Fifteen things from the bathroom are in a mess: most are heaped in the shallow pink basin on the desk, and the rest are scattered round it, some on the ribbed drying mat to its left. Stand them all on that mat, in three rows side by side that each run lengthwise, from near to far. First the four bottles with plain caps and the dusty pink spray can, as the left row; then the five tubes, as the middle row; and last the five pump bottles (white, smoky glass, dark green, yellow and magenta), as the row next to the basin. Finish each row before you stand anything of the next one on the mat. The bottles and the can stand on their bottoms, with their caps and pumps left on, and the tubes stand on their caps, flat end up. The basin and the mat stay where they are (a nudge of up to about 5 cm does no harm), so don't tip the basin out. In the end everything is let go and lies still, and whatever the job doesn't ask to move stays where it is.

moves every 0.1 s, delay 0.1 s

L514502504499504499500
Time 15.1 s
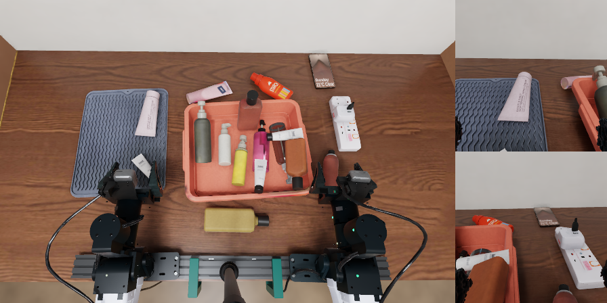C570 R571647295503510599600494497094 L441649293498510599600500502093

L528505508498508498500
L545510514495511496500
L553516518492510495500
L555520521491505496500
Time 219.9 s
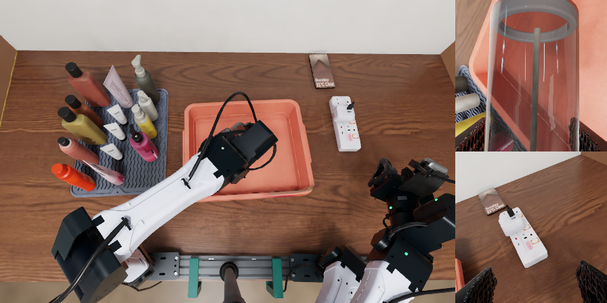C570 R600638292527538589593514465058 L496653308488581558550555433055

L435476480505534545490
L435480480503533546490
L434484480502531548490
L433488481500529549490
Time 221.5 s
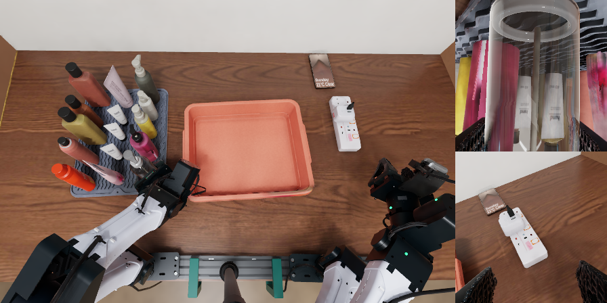C570 R600638292527538589593514465058 L439678297439555557434503425055

L488502492501497506490
L489502492500497505490
L489502492500497505490
L489502492500497505490
L489502492500497505490
L489502492500497505490
L489502492500497505490
L489502492500497505490
L489502492500497505490
L489502492500497505490
L489502492500497505490
L489502492500497504490
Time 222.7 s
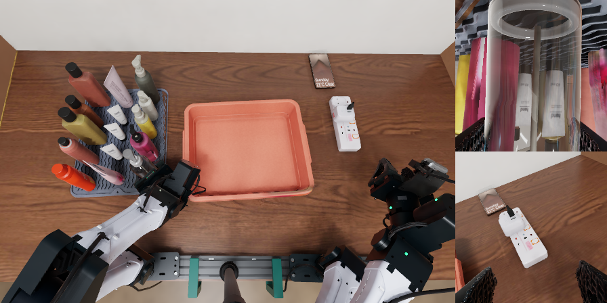C570 R600638292527538589593514465058 L438678298438553558434503425055

L494501495500497504490
L498500498500497504490
L498500499500497504490
L496500498501497502490
L495500497502497501534
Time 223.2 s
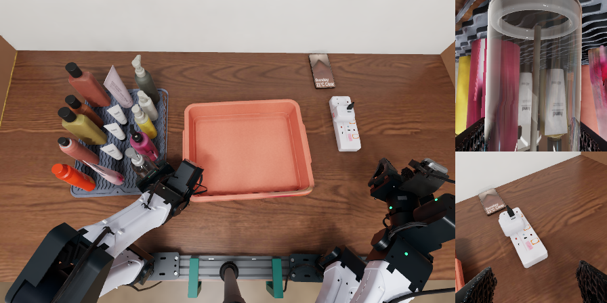C570 R600638292527538589593514465058 L439678298436552557433500425055

L495500497502497501534
L495499497502497501526
L496498498502498500500
L496498498
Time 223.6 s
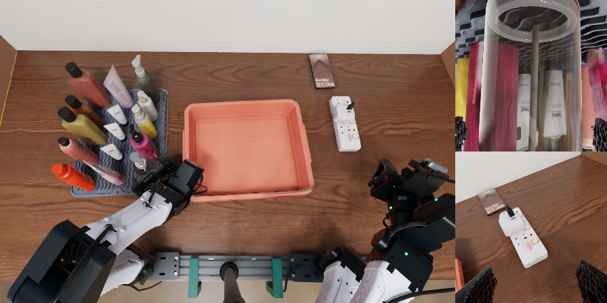C570 R600638292527538589593514465058 L439678298435551556434499425087

L497498498
L498498498
L502493495
L506489492
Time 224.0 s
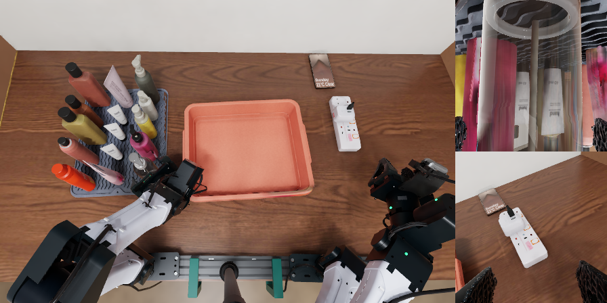C570 R600638292527538589593514465058 L438678297434551556435500424087

L512482492
L520476496505500496500
L522473496507500495500
L522473496508499495500
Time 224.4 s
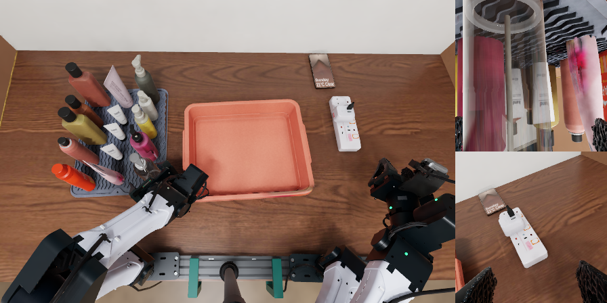C570 R600638292527538589593514465058 L439674292433551553435493424087

L523470494508500494500
L525468493508501492500
L527456488509506485500
L529446483509511479500
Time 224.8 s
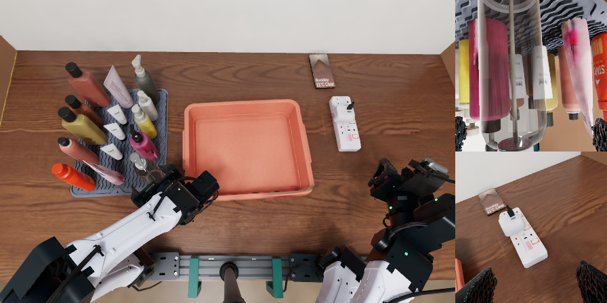C570 R600638292527538589593514465058 L444665287434550555433494426087

L526439482509511469500
L522440482507508464500
L512451487504497461500
L506462493502487460500
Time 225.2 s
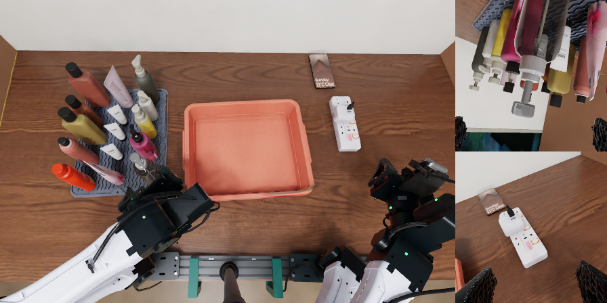C570 R600638292527538589593514465058 L449643282455558568430524433087

L500473499501478460500
L497480502501473461500
L496483503503470461500
L496483505504470461500
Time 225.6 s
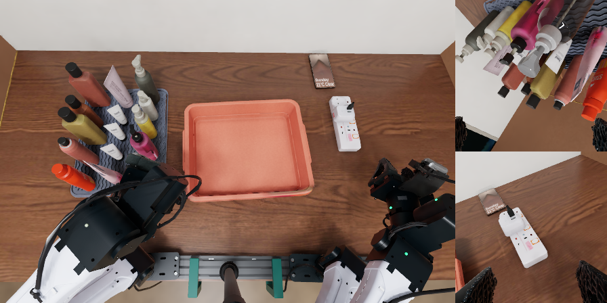C570 R600638292527538589593514465058 L446631282462568562463551422087

L497483507506469461500
L497481508507470461500
L498480510509470461500
L498479511511470461500
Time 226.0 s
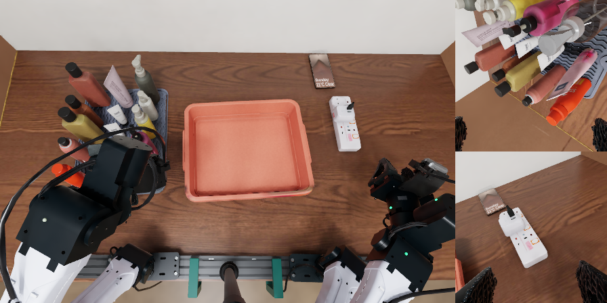C570 R600638292527538589593514465058 L440624285465575556514563424087

L498477513514471461500
L498476515516472461500
L498473518519473460500
L498472519520474460500
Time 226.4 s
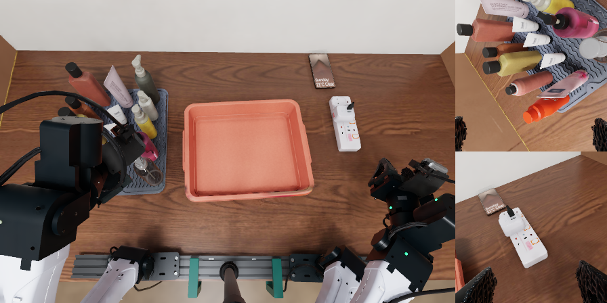C570 R600638292527538589593514465058 L433616288470577557560561449087

L498471520522476460500
L499470521524478460500
L498469522525480459500
L498469522527482459500
